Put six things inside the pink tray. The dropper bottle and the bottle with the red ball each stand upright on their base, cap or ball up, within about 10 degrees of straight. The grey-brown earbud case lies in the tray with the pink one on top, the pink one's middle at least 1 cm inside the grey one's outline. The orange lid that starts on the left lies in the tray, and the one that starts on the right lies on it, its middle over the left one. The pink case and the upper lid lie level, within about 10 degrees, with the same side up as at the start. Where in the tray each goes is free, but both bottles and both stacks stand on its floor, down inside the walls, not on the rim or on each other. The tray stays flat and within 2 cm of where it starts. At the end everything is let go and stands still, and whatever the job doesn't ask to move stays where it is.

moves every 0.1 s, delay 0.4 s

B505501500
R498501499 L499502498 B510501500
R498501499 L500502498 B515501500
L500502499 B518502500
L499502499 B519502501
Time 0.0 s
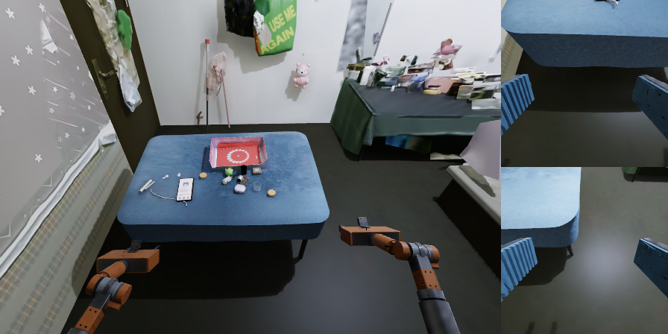C542 R599695384501570571600497501088e604655254 L403706366498569573600499503089e401657234 E500541

B519502501
B518502500
B518502500
B518502500
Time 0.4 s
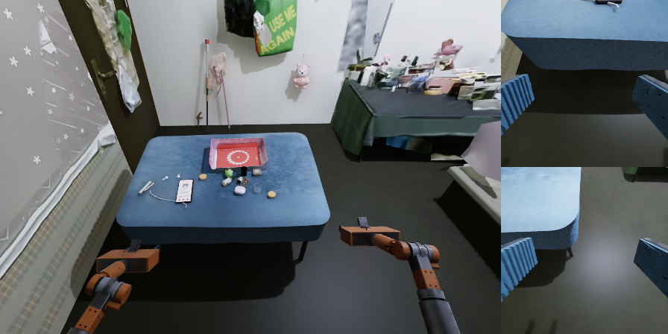C541 R601693386502570571600497500088e605652255 L405704370499569573600499502089e402655237 E500541

B519502500
B519502501
B519502501
B519502500
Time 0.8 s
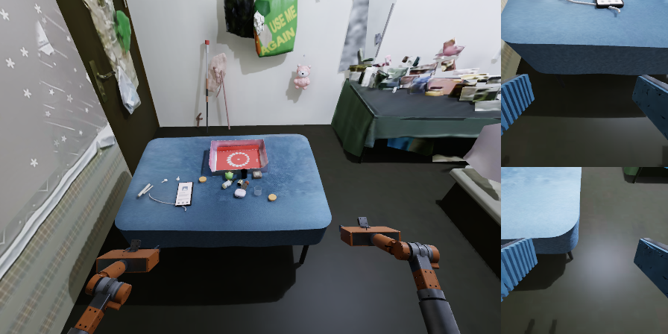C540 R598690393502570571600497500088e601650262 L402701377499569573600499502089e398652245 E500541

B518502500
B518503500
B518503500
B519503501
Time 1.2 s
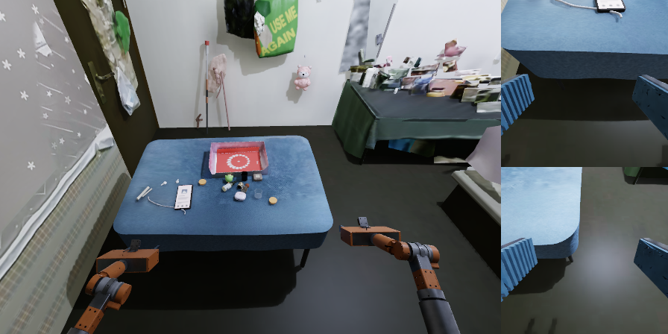C540 R601695387502570571600497500088e604654256 L404706371499569573600499502089e401657238 E500541

B519502500
B519502500
B519502501
B518502501
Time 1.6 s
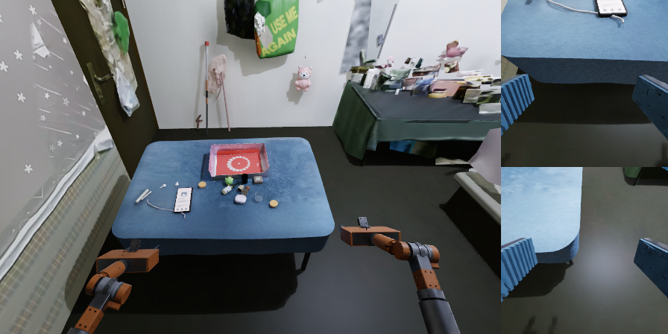C542 R600694381502570571600497500088e604654250 L404705365499569573600499502089e401656233 E500541

B518502500
B518502500
B518502501
B519502501
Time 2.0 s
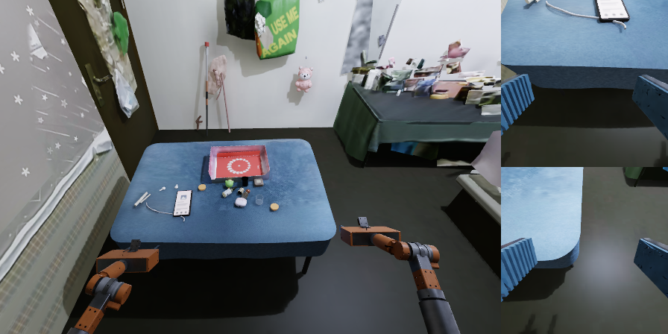C540 R600692388501570571600497501088e605651257 L404703370499569573600499503089e402654237 E500541

B519502500
B519502500
B519502500
B519502500
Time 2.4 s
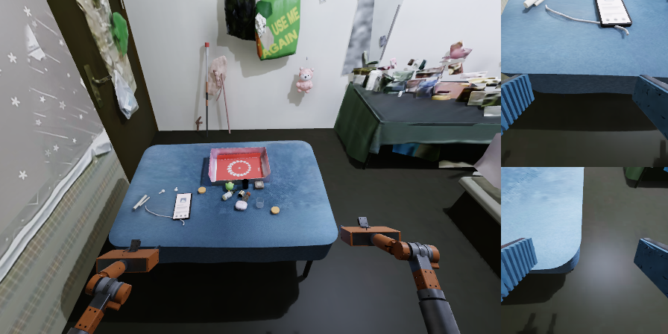C540 R601691389502570571600497501088e605650258 L404702372499569573600499502089e402653239 E500541

B518502501
B518503501
B518503500
B519503500
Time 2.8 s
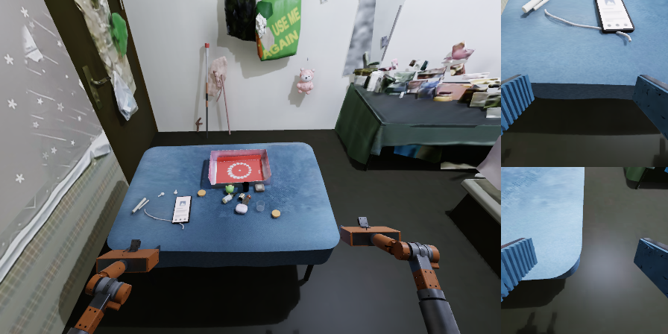C541 R600692387501570571600497501088e604652256 L403703370499569573600499502089e401654237 E500541

B519502501
B519502501
B519502500
B518502500
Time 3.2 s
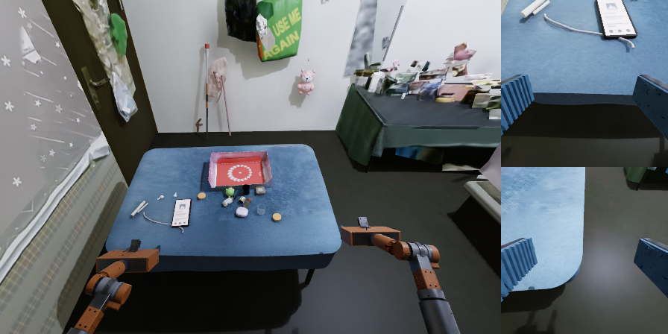C541 R599694387502570571600497501088e603654257 L402705371499569573600499502089e400656238 E500541

B518502501
B518502501
B518502500
B519502500
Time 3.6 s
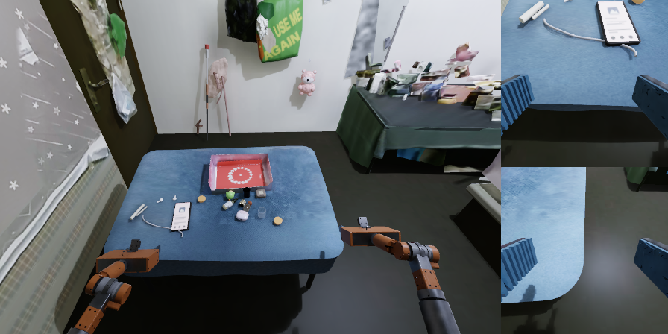C541 R599695380502570571600497500088e603654249 L403706364499569573600499502089e399657232 E500541

B519502501
B519502501
B519502500
B518502500
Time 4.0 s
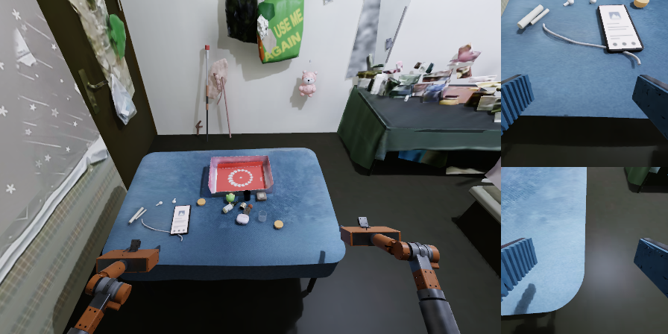C541 R600696387501570571600497501088e604655256 L404707369499569573600499502089e401658237 E500541

B518502501
B518502500
B519503500
B519503501
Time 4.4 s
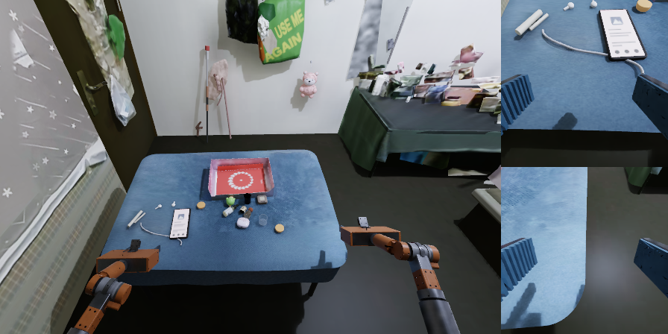C541 R599692387502570571600497500088e603651256 L403703370499569573600499502089e400654237 E500541

B519503500
B519502500
B518502501
B518502501
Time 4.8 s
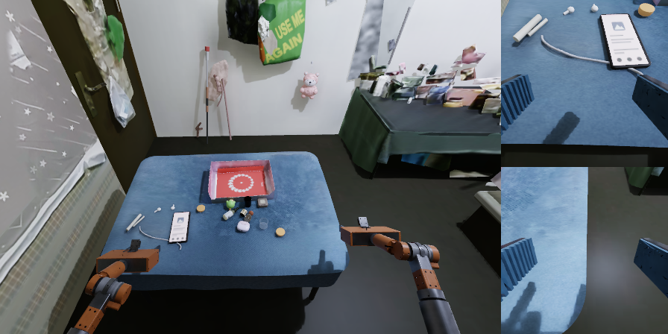C541 R603694380503570571600497499088e605654249 L407705367500569573600499500089e401656235 E500541

B518502500
B519502500
B519502501
B519502501
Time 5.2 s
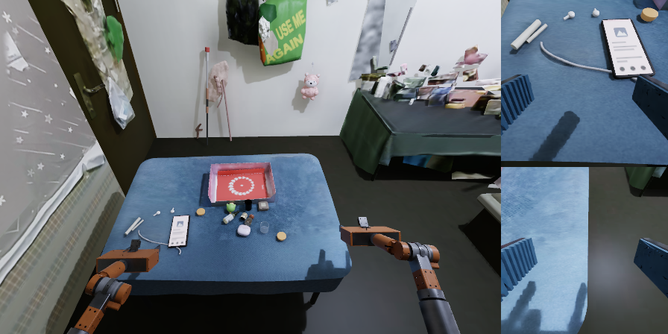C541 R601694386502570571600497500088e605653255 L404705370499569573600499502089e401656237 E500541

B519502500
B518502500
B518502501
B518502501
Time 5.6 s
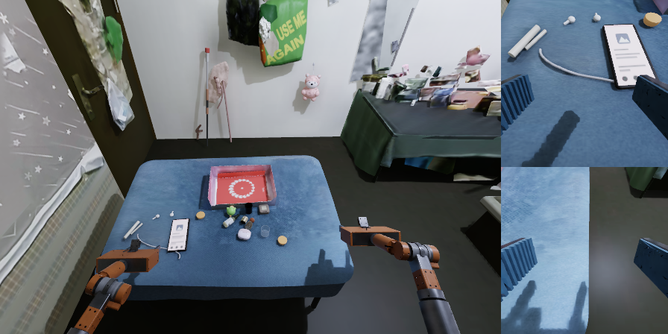C541 R600695386502570571600497500088e603654255 L403705370499569573600499502089e400656238 E500541

B519502500
B519502500
B519502501
B519503500
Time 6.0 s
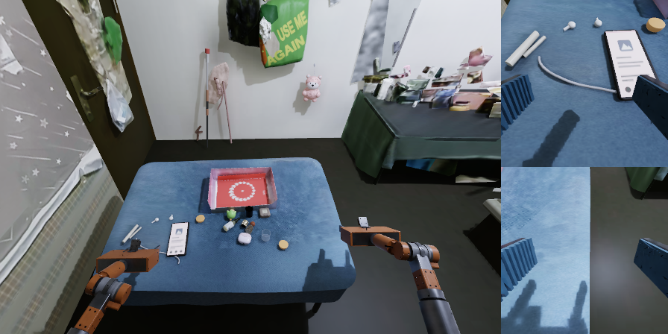C542 R599698383503570571600497499088e602657253 L403708369500569573600499501089e398659237 E500541

B518503500
B518503501
B518502501
B519502500
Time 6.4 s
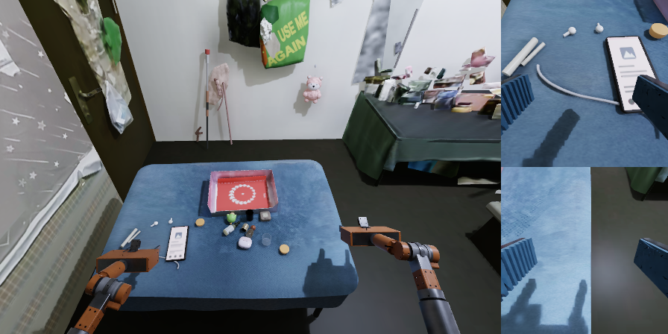C541 R602694389501570571600497501088e606653258 L406704371499569573600499502089e403655239 E500541

B519502500
B519502500
B519502501
B518502501
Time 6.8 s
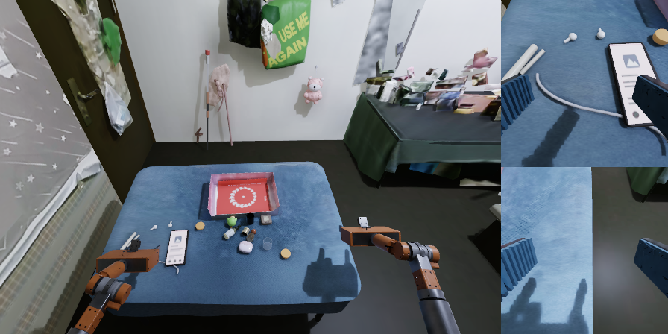C540 R601693392500570571600497503088e608652261 L405703370497569573600499505089e405654238 E500541

B518502500
B518502500
B519502501
B519502500
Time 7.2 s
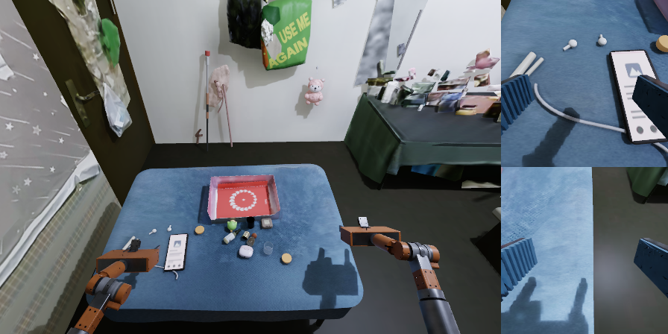C541 R599692386502570571600497500088e603651256 L403703371500569573600499501089e399654239 E500541

B519502500
B519502501
B518502501
B518502501
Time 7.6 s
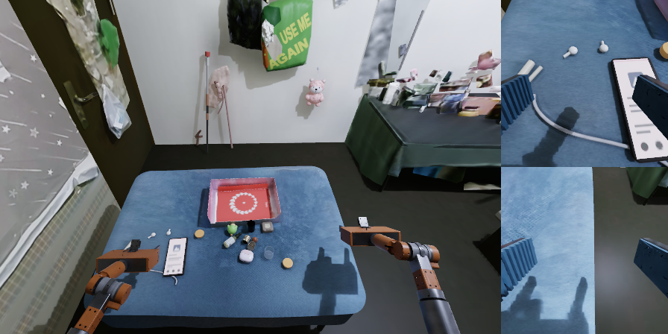C541 R601695384502570571600497499088e604654253 L405706369500569573600499501089e400657237 E500541

B518503500
B519503500
B519503501
B519502501
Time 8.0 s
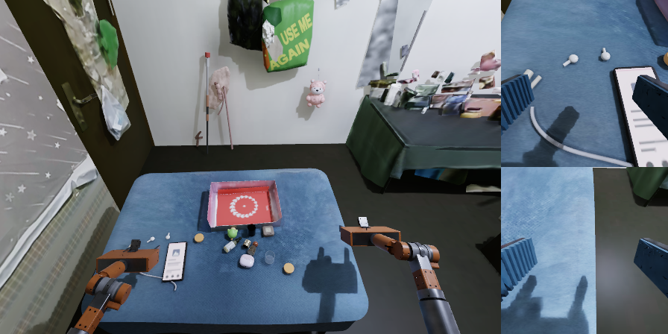C541 R601697386501570571600497501088e605657255 L404708369499569573600499502089e402659237 E500541

B519502500
B518502500
B518502500
B518502501
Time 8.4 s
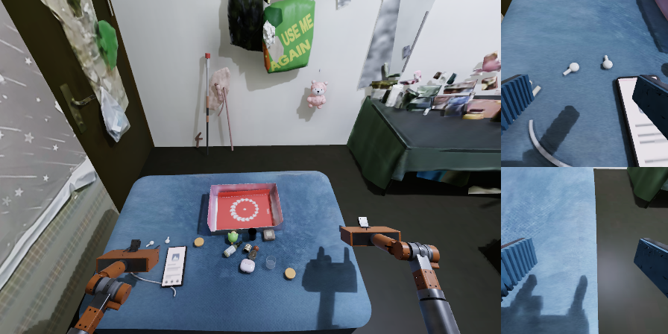C540 R601693385503570571600497499088e603652254 L404704372500569573600499500089e399655239 E500541

B519502501
B519502500
B519502500
B519502501
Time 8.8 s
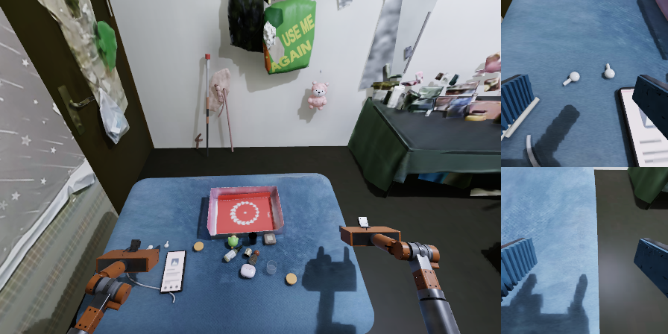C540 R600688387502570571600497499088e603647257 L404699373500569573600499501089e399650240 E500541

B518502500
B518502500
B518502501
B519502501
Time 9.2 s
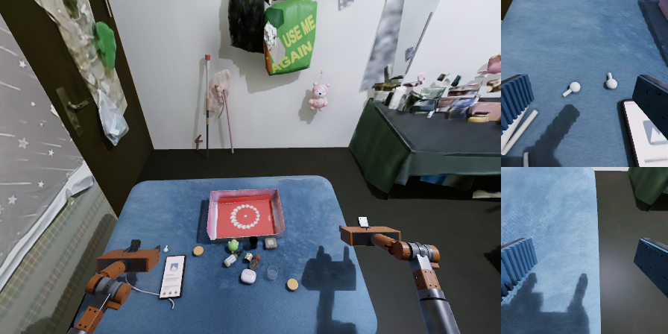C541 R599694386502570571600497500088e603653255 L403704370499569573600499502089e399655238 E500541

B519502500
B519502500
B519503501
B519503501
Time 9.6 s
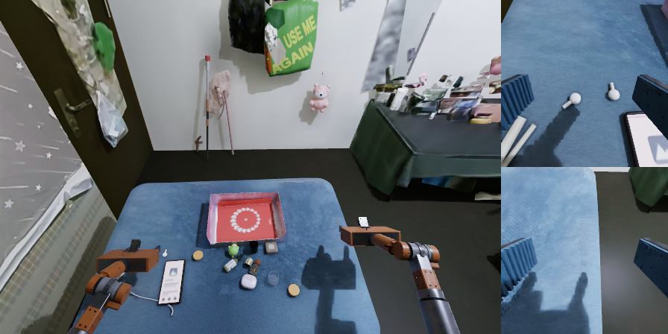C541 R602696391502570571600497500088e606655260 L406707375499569573600499502089e403658242 E500541

B518503500
B518502500
B518502500
B519502501
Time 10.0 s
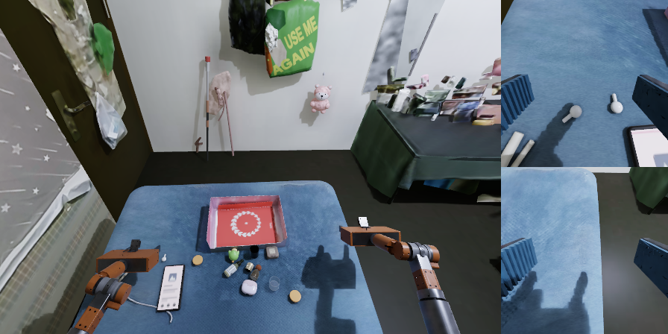C541 R602693387500570571600497503088e609652256 L406704366497569573600499504089e406655233 E500541

B519502501
B519502501
B519502500
B518502500
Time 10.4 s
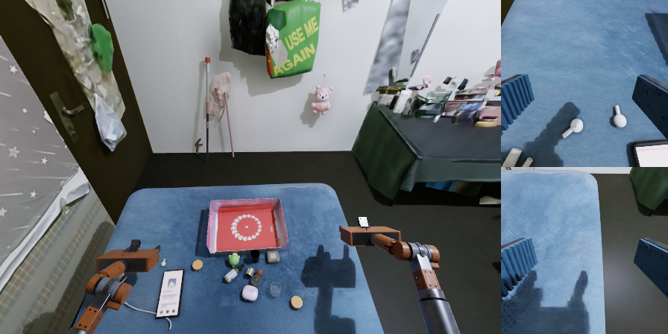C541 R599695387501570571600497501088e603654256 L403705370499569573600499502089e400656238 E500541

B518502500
B518502501
B518502501
B519502500
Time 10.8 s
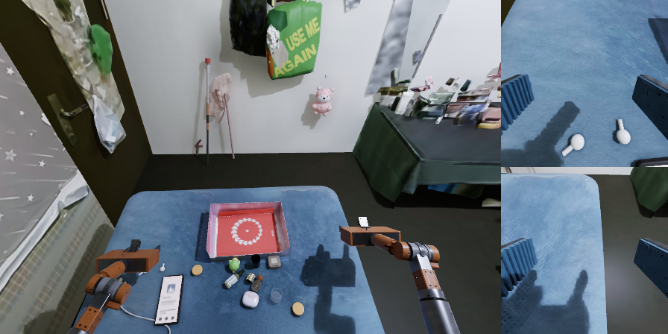C541 R599694385502570571600497500088e603653254 L403704369499569573600499502089e400655236 E500541

B519502500
B519502501
B519502501
B519502500
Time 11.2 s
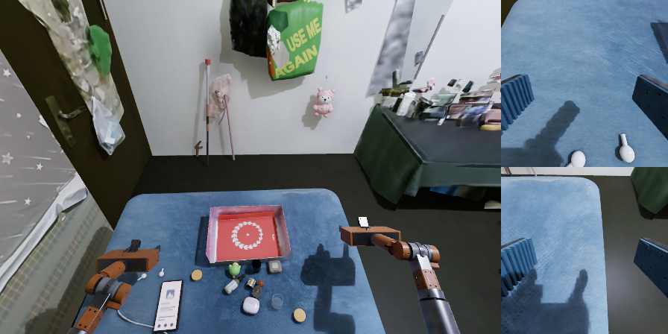C541 R597697388502570571600497500088e601656258 L400708372499569573600499502089e397659239 E500541

B518503500
B518503500
B513502500
B509501500
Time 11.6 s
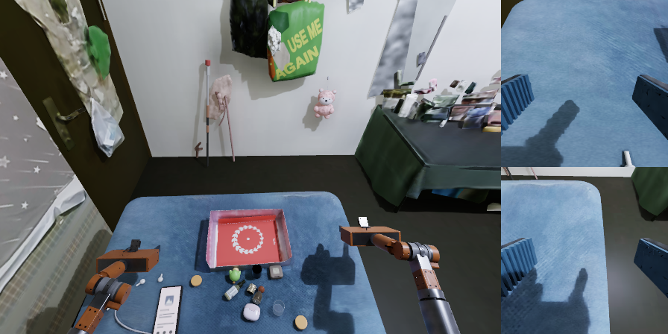C540 R601690386502570571600497500088e605649255 L405700370499569573600499501089e401651238 E500541

hold
hold
hold
E500581
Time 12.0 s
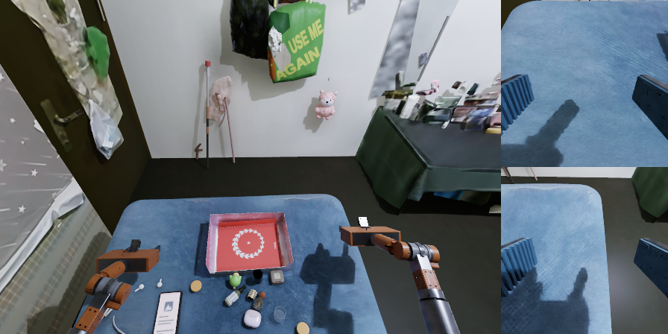C541 R599694385503570571600497499088e602653253 L403704371500569573600499501089e398655238 E500541

E500581
E500534
hold
hold
